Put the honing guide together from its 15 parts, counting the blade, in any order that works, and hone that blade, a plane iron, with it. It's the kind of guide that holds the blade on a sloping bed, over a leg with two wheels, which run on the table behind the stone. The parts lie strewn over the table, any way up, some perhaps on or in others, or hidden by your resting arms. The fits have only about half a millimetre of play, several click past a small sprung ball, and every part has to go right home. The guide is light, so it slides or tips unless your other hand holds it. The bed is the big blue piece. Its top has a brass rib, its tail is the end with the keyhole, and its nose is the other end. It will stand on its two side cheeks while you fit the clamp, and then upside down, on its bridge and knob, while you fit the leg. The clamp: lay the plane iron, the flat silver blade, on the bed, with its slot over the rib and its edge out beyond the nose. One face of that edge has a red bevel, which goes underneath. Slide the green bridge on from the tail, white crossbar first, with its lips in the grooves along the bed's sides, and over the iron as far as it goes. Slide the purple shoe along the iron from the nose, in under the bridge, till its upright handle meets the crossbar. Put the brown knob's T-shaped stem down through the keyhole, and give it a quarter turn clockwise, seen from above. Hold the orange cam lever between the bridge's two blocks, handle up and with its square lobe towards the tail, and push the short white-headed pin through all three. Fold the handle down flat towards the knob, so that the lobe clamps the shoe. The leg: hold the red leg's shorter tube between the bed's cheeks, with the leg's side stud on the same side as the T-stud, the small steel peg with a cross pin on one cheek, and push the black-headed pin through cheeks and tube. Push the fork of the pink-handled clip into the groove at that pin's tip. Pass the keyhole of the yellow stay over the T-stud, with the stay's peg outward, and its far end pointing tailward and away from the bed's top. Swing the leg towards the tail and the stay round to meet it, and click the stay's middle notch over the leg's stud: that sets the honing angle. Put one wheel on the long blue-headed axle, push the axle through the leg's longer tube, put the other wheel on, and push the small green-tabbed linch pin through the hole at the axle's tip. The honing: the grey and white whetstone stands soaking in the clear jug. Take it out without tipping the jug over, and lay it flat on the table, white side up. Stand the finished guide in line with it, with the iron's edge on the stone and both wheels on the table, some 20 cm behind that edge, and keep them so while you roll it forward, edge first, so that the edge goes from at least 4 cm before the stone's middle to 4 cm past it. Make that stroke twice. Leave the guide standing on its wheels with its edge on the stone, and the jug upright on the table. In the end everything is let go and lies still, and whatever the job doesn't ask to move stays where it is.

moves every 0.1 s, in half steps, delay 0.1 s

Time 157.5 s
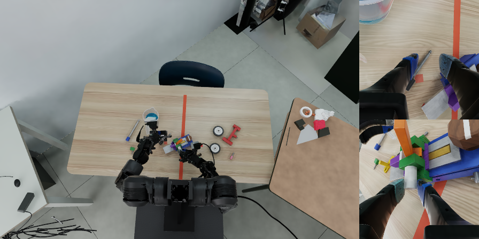C570 R498819321432548555570564531015e550766250 L476817346536578551592461494028e439762272

L544476460463496472500e512504500
L546472460465500473500e512504500
L543466462469500473500e511504502
L541462468474502473500e509504501
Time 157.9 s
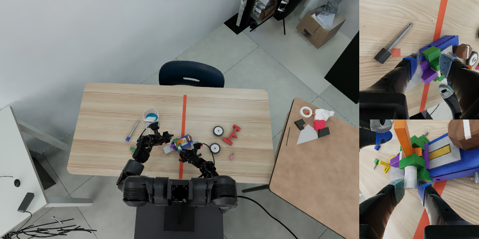C570 R498819321432548555570564531015e550766250 L484813338550581530583445509028e441763272

L536466470476502477500e509504501
L531468474481504480500e509504501
L528470479487504483500e507502500
L521480484489502487500e504502500
